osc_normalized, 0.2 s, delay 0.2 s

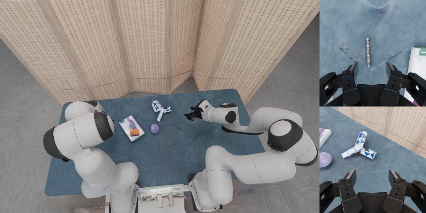R 439 -201 174, 53 52 -67, 69 -72 0, 60. L 383 385 77, -1 1 -100, 57 -82 -1, 52. Camera -147 21 1190, 53 -2 -85, -6 -100 -1

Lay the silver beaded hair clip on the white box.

[0.000, 0.000, 0.000, 0.000, 0.000, 0.000, -0.41, -0.003, 0.026, -0.025, 0.004, -0.001, 0.020, -0.22]
